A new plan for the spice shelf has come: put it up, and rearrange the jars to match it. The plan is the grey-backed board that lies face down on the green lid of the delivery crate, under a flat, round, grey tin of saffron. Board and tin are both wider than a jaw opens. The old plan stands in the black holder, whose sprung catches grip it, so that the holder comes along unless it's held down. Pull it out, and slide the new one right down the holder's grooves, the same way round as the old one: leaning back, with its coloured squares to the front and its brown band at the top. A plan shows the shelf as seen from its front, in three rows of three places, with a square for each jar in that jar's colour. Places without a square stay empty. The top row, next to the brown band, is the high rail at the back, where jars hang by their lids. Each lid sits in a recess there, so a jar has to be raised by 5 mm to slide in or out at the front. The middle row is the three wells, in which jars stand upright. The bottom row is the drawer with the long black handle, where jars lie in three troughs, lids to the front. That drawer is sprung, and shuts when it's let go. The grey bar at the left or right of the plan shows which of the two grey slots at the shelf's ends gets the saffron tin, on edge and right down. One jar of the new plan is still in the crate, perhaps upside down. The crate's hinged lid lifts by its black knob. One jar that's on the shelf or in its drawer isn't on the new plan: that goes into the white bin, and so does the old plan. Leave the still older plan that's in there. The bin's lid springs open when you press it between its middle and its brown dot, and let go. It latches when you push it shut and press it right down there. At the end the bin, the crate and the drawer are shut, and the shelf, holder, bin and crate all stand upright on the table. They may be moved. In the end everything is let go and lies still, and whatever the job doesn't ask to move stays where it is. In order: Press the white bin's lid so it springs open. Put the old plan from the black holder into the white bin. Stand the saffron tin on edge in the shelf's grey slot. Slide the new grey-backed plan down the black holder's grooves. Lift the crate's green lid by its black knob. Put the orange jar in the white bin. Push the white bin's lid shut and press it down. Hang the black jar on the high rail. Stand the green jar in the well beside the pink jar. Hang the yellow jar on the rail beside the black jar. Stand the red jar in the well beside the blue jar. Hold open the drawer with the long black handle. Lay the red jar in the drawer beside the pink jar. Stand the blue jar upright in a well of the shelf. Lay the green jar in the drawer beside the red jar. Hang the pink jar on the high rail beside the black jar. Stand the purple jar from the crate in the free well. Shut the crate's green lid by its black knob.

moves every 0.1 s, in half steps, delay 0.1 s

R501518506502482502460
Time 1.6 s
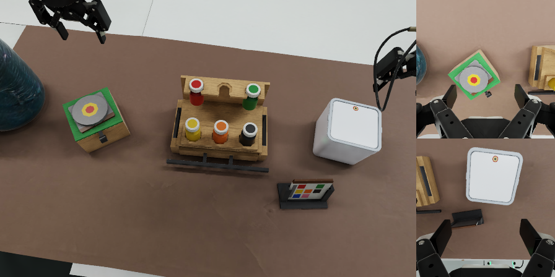C565 R601620330497600500599503484087e601556211 L430623368500600500599500488088e406563251

R502534512505464505460
R503564522509434509460
R504588530512414513460
R504602532514400516460
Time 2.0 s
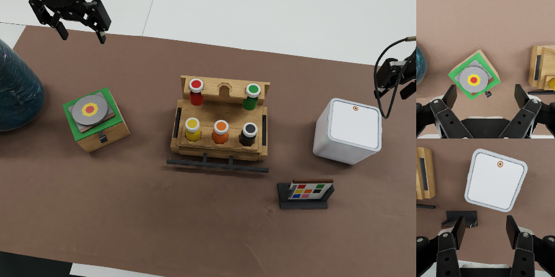C565 R601625332496600502600504505051e602557212 L430623368500600500599500488088e406563251

R506608533516396516460
R506608533518392516462
R504606534520392516477
R502600534522394515492
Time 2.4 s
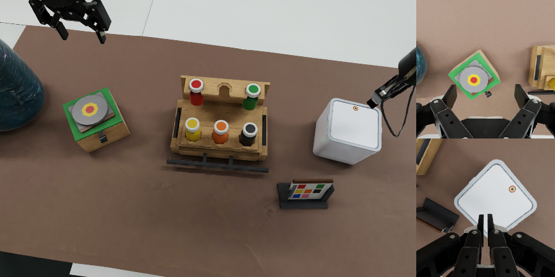C565 R603641337488599505581508558003e603558216 L430623368500600500599500488088e406563251

R500596534524398515500
R500582528522414513500
R499568524520428512500
R496540517515454508500
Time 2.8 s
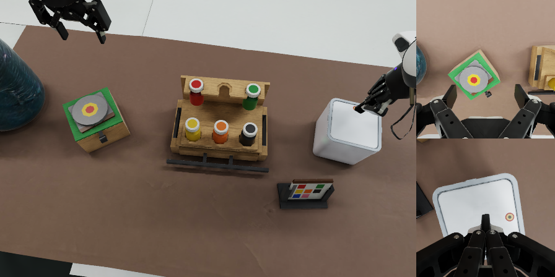C565 R604656342479598506542504591000e605560222 L430623368500600500599500488088e406563251

R493518511509474507500
R491502505507488505500
R490494503505494505500
R490494503505496505500
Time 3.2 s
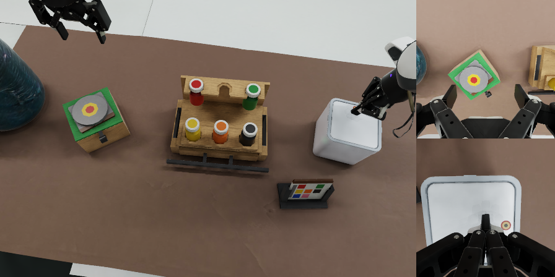C565 R604660343477597506529501596000e605562225 L430623368500600500599500488088e406563251

R492494503505498505500
R496494501
R498496498
R499498496
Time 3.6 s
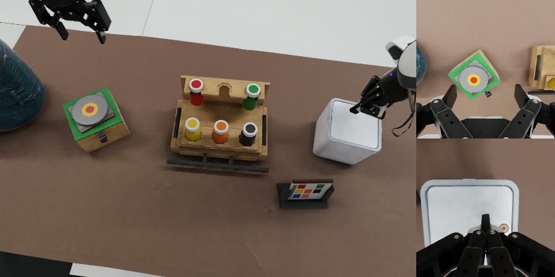C565 R603660344475597507527500596000e606562225 L430623368500600500599500488088e406563251

R497498496
R497500494
R499500494
R499500494
R501498496
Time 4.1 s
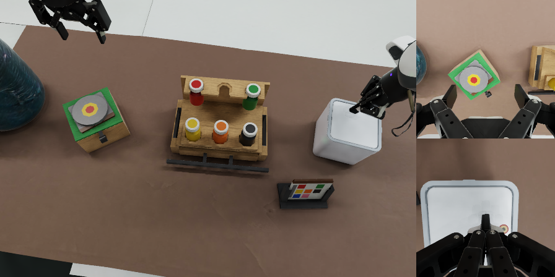C565 R603660344475596507527500596000e606562225 L430623368500600500599500488088e406563251

R499498496
hold
hold
hold
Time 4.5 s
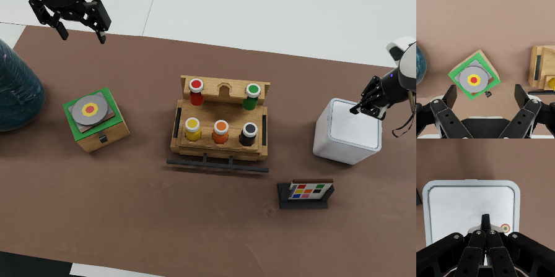C565 R603660344475596507527500596000e606561224 L430623368500600500599500488088e406563251

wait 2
R504504501
R510508501
R512510500
R514514502
R514518502
R512518502
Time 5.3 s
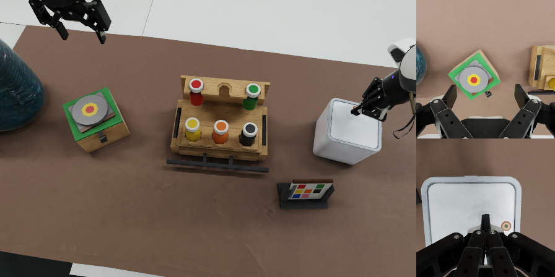C565 R604661343475596508528500596000e606561224 L430623368500600500599500488088e406563251

R509520505
R507522505
R505524507
R505526507
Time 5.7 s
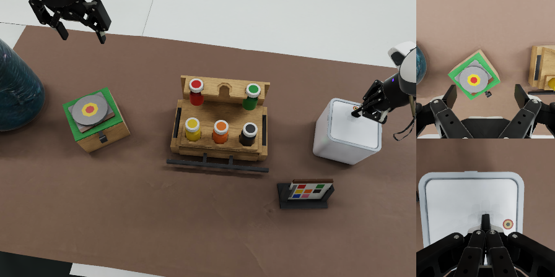C565 R605662342475596508528500596000e606561224 L430623368500600500599500488088e406563251

R503528510
R504528512
R504528512
R504530514
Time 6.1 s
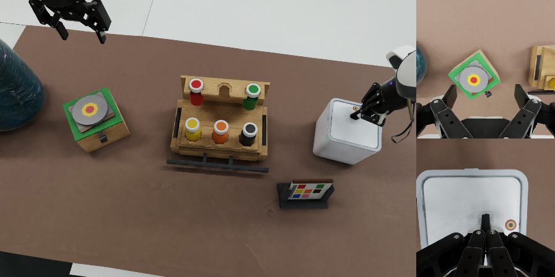C565 R605664342475596508528499596000e606561224 L430623368500600500599500488088e406563251

R504534512
R504540512
R504546512
R500500500500500500500
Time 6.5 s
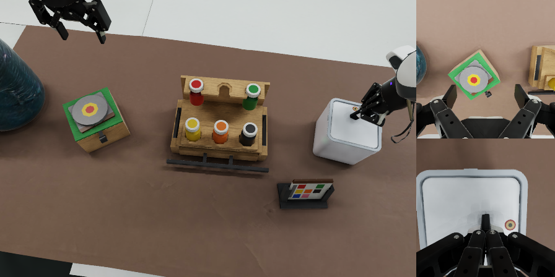C565 R605665342475596509528499596000e606561224 L430623368500600500599500488088e406563251

hold
hold
hold
R500506498
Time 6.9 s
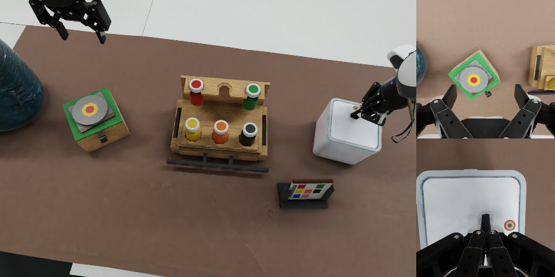C565 R605664342475596509528498596000e606561224 L430623368500600500599500488088e406563251

R500506498
R500506498
R500478498498500500536 L524500481499508496460
R500448498498500500536 L547502462499514492460
R497408492496498499535 L580504433500526488460
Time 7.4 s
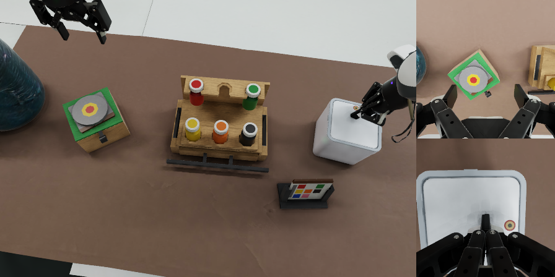C565 R605663342475596509528499596006e606561223 L431624367501600500599499487079e406562250

R497374490496496497523 L601502410502534484473
R495350478491492491511 L613500392502538482488
R498342468488490485500 L612498383504540481500
R490360439483488480500 L609498381504540481500
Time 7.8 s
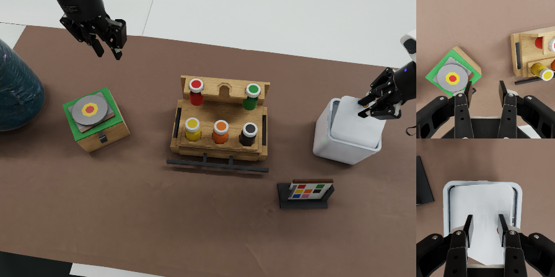C565 R603648339473596506524501597035e605559218 L447625357509600497595491471045e407560244

R481384416483486478500 L608502383504540481500
R470426391483486476500 L608504385503538479500
R466456375483486476500 L606504387503538479500
R466504367482486474500 L607508391503540479500
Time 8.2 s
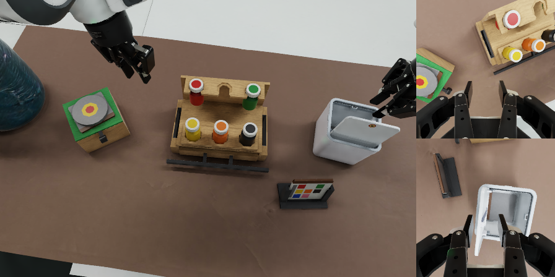C565 R596631325479598495514508599035e602556209 L468625340519598494585481451044e407557234

R472538362481486474500 L607508393505540479500
R483580383481486474500 L610520399505540479500
R492608404483486476500 L613530405507540479500
R502628435485486478500 L612546415509538477500
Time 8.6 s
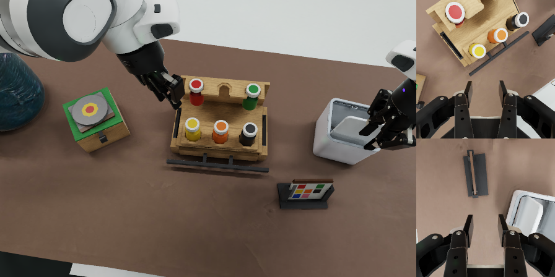C565 R590638308486598484507517598035e599554201 L484627327526596490573474437044e408556229

R508638457487486478500 L611560423511538476500
R511624474489486479500 L606572434513536476500
R510608487489486481500 L605580442513536476500
R512566502494490485500 L606586448513536476500
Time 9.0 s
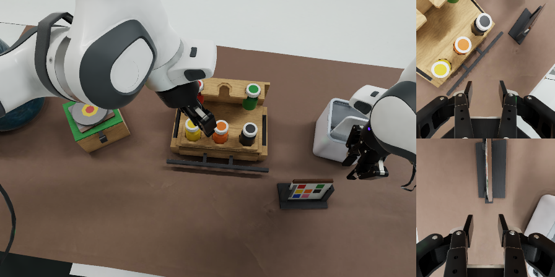C565 R588661298494597475501525597035e599555201 L504637314537592489554469422044e410556227

R514532512496494488500 L609592453513536476500
R514506518501496490500 L613594457513534476500
R515494520503496490500 L616594461511534476500
R515492520503496490500 L618594460511536476500
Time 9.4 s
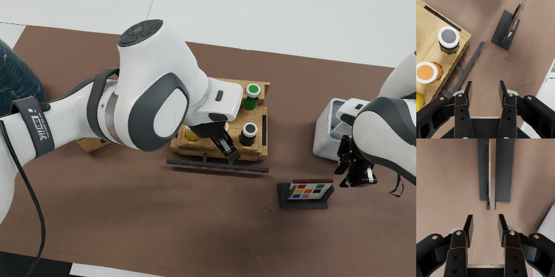C565 R588666297495596473500527596035e599555204 L518649308544589487537469413044e413557231

R515492520503496490500 L618592462511536474500
R511492519503498492500 L620592462513536474500
R504492516 L622590464513534474500
R502496512 L613578471511530476500
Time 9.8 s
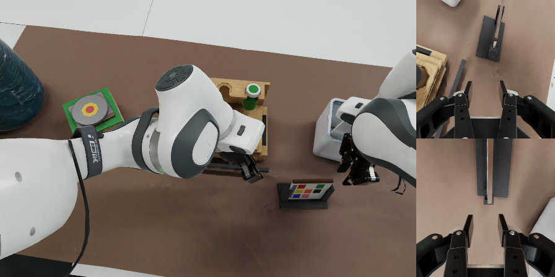C565 R589665298499597474499526597035e599555204 L535664300552584483517471406044e421561239

R499500506 L606566476509528479500
R501504504 L576540492506518485500
R500504500 L549518502503510490500
L529500508503504494500
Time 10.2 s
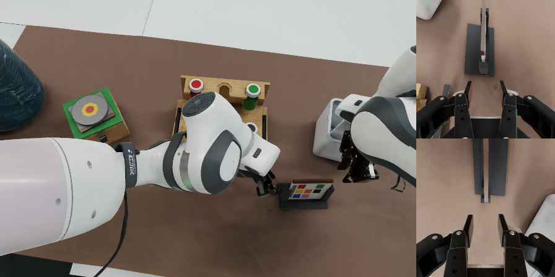C565 R589664299500597475500525597035e599555205 L547675295556580479503473404044e428566247

L519490508503502494500
L515490506503502496500
L513492504
L510494503
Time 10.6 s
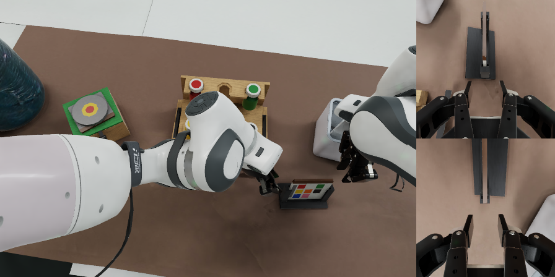C565 R589665300500597474500526597035e599555206 L548675296556580479501474404044e429567249

L508498501
L506502499
L502502500
L502504502
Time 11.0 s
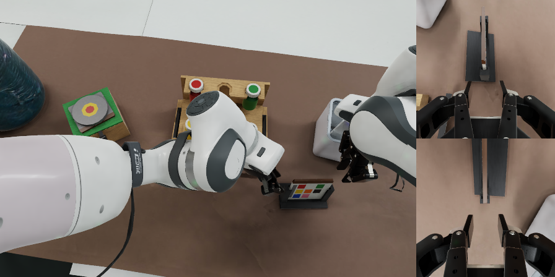C565 R589665300500597474500526597035e599555206 L550674296557579479501475403044e429567248

hold
hold
hold
hold
hold
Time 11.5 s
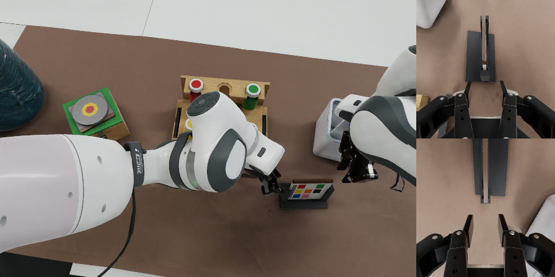C565 R589665299500597474500526597035e599555206 L550674296557579479501474403044e430568249

hold
R480500499 L508514497
R457502498 L519528493
R425506496 L529542490
R399510495 L537550489
R404528492 L539552489
R416546493 L539550491
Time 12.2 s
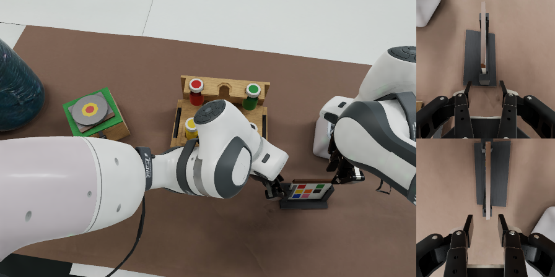C565 R581665298502597474500526597035e597555206 L553680295557579480501474403044e432570251

R447562493499502506500 L528534494
R470574490499504508500 L516516500
R483562492499504508500 L506502503
R487542494501504508500 L503494504
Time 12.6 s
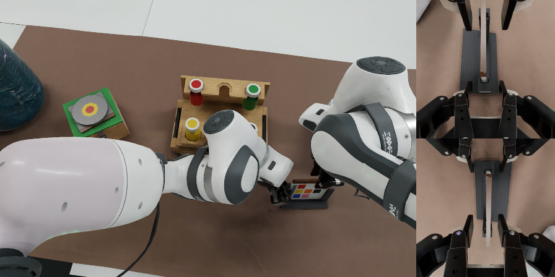C565 R574671297503596474499526596035e596556208 L557686293557579479501474403044e436574254

R487524496501504508500 L500494502
R488514498501504508500 L498496500
R488512498501504508500 L496498501
R488512498501504508500 L496498499
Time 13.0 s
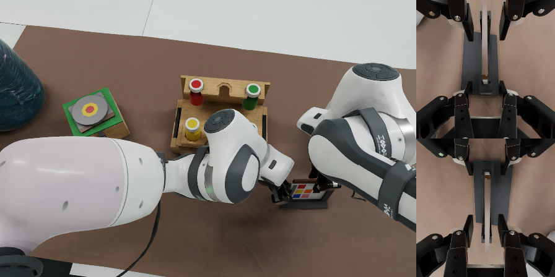C565 R574673297503596473499527596035e596556209 L558685294558579479501474403044e436574254

R490512497501504506500 L496498499
R494510497 L496498499
R496506499 L496498499
L498498498
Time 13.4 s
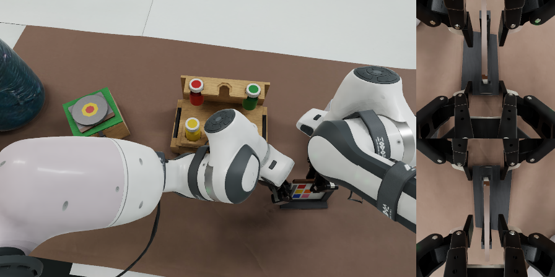C565 R572675296500596474500526596035e596556209 L558685294557579480500475403044e436574254

hold
hold
hold
hold
hold
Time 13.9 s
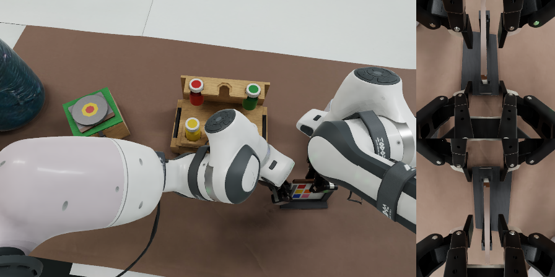C565 R572675296500596474500526596035e596556209 L558685294557579480500475403044e436574254

hold
hold
hold
hold
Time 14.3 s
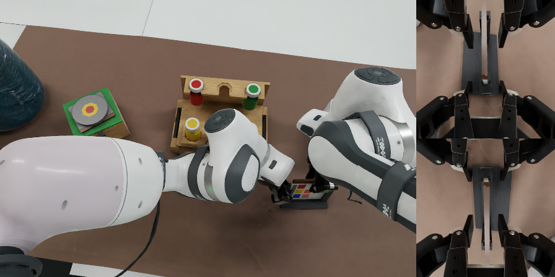C565 R572675296500596474501526596035e596556209 L558685294557579480500475403044e436574255

hold
hold
hold
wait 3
R500500502500500500464 L496500499498500500460
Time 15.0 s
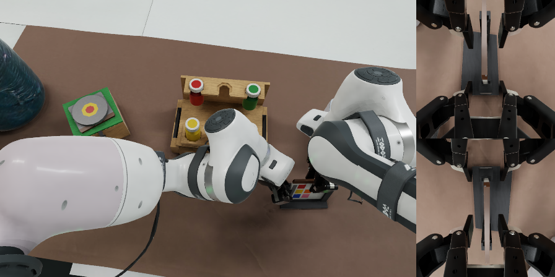C565 R572675296500596474500526596035e596556209 L558685294557579480501474403044e436574255

R500500502500500500464 L496500499498500500460
R500500502500500500464 L498498500500500500460
R500500502500500500480 L498498500500500500473
R500500500500500500493 L500498500500500500481
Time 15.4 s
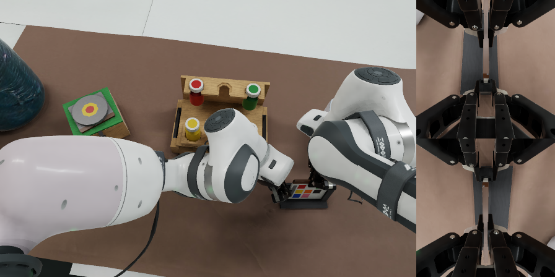C565 R572675296500596474500526596007e596556209 L558685294557579479501474403019e436574255

R500500500500500500493 L500498500500500500481
R500500500500500500493 L500498500500500500481
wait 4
L494512497
L485524492
R495488505 L487524492
R487476508 L487524494
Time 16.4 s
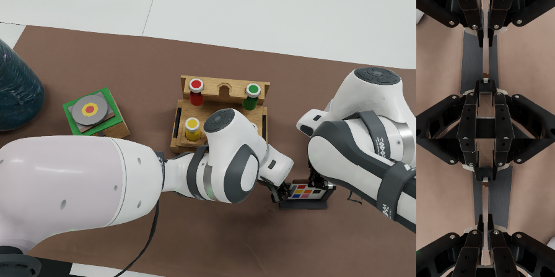C565 R572675296500596474500526596007e596556209 L557686294557579479501474403019e436574255

R492454513 L489524493
R496436519 L491524493
R501412524 L493524493
R505396526 L493522493
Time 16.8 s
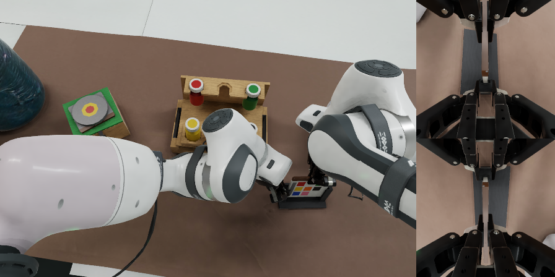C565 R571671298500596473499527596007e596556209 L556686294557579479501474403019e435574255

R510382527 L495522493
R513374524 L495522493
R519360520504504499493 L495522493
R522350513504506497493 L495522493
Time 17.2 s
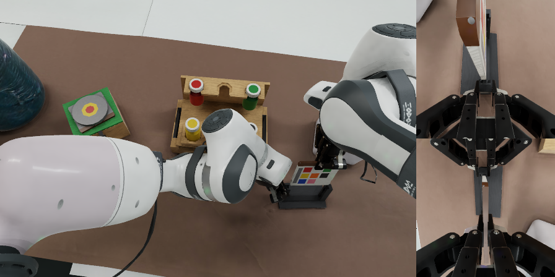C565 R571655303499597474500526597007e596556208 L556686294557579479502474403019e435574255

R526340511504510497493 L495522493
R527336509504512497493 L495522493
R528336512504514497493 L495522493
R528340514503516496493 L495522493
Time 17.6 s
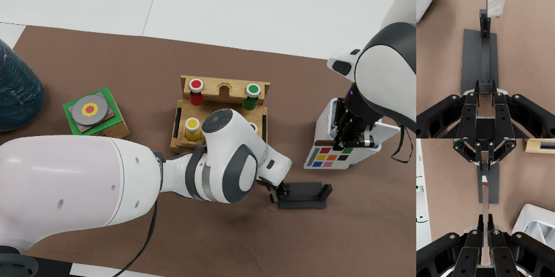C565 R574633307498597476502524597007e597555206 L556686294557579479502474403019e435574255

R541354533503516496493 L495522493
R555366549503518496493 L495522493
R577404579503518496493 L497518494
R594438605501518494493 L501512496
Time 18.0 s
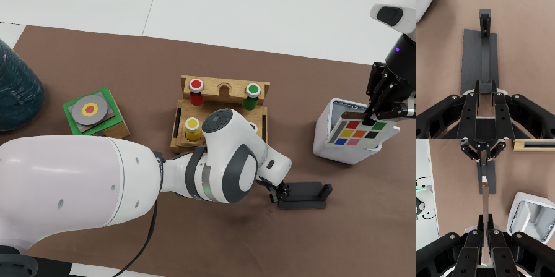C565 R579610311496598481507520598007e598556208 L556686294557579479502474403019e435574255

R607478621499518492493 L506508497
R612502629497516490493 L508502499
R607536621499514490493 L508502499
R599558612499514490493 L508502499
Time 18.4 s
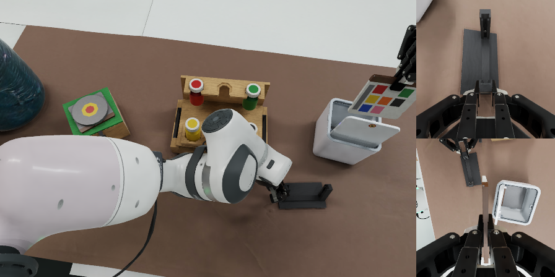C565 R592606327493598483515518597007e602561222 L556686294557579479502474403019e435574255

R582588588501512490493 L508502499
R566608570505512489493 L508502499
R551624548505512489493 L508502499
R542634527504510487493 L508502499
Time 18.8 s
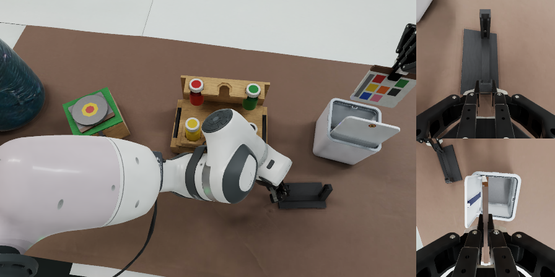C565 R603621342491598484521517596007e605567235 L556686294557579479502474403019e435574254

R533624508502510488493 L508502499
R530610498500510488493 L506502503
R523568491500508488493 L505502507
R519534487500506488493 L503502510
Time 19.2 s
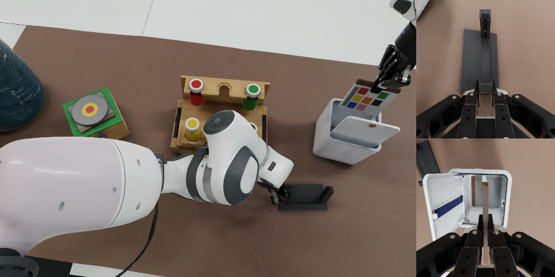C565 R607640346491599486525516596007e606568236 L557686293557579479501474403019e436574254

R515508488500506488493 L503502508
R515498488500504488493 L503502508
R515496488500504488493 L505502505
R515496488500504488493 L504502503
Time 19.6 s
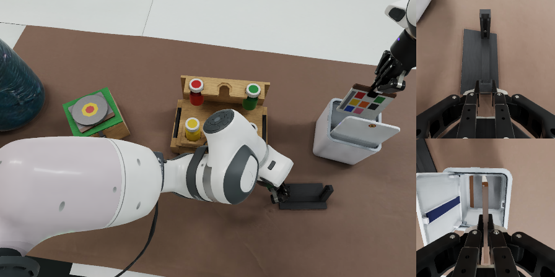C565 R607643346491599486525516595007e607568236 L557686293557579479501474403019e436574254

R510496487501504490493 L504502501
R504496487501502492493 L504502499
R501496490
R501498492
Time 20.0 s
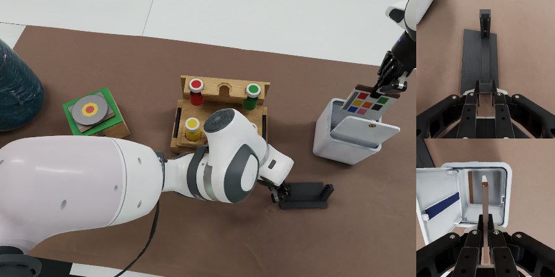C565 R609643346495599486528514595007e606568235 L557686294557579479501474403019e436574255

hold
hold
R503502504
R501502504
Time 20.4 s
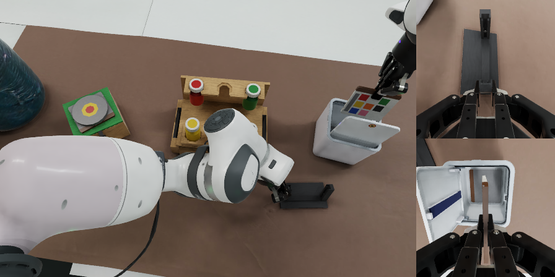C565 R609642344496599487528514595007e605567234 L558686294557579479501474403019e436574255

R499500504
R499500504
R499500504
R499500504
R499500504
R499500504
R499500504
R499500504
R499500504
R499500504
R499500504
R501500504 L500502498500500500540
R501500504 L500502498500500500540
R501500504 L500502498500500500540
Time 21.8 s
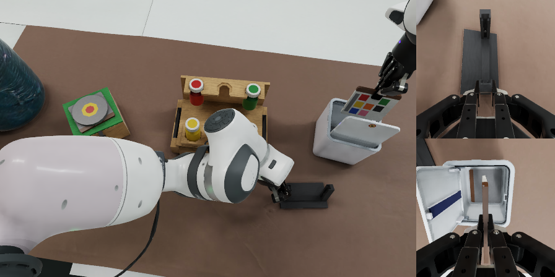C565 R609642344496599487528514595007e605567234 L558686294557579479501474403024e436574255

R501500504 L500500502500500500537
L499492506502498498525
L499488508502498498513
L499488506
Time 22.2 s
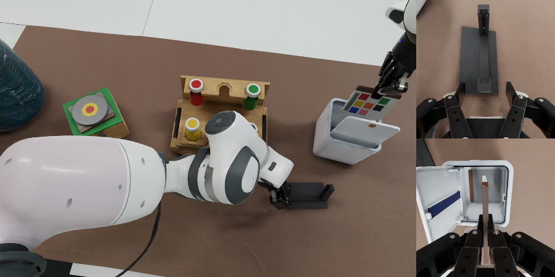C565 R609642345496599487528514595007e606567234 L558687293557579479500474403066e437575255

L499488504
L498490502
L496492501
L496494499
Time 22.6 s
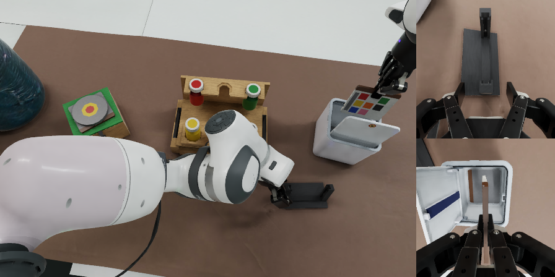C565 R609643345496599487528514595007e606567235 L558687294557579479501474403067e437575255

L496494499
L496496499
L496498497
R496512497499502506493 L478476503
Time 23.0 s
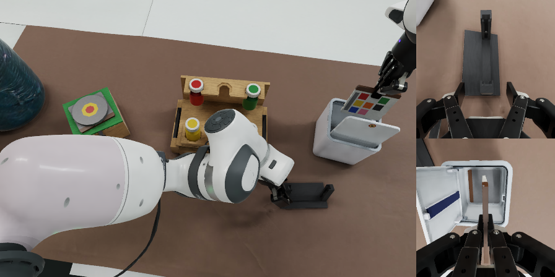C565 R609643345496599487528514595007e606567235 L558686294558579480501475403067e436575255

R492524497500502512493 L461454507
R491540495500502512493 L425440512498498502500
R489552493500502512493 L395432512501496504500
R487570490501504510493 L364448506501492508500
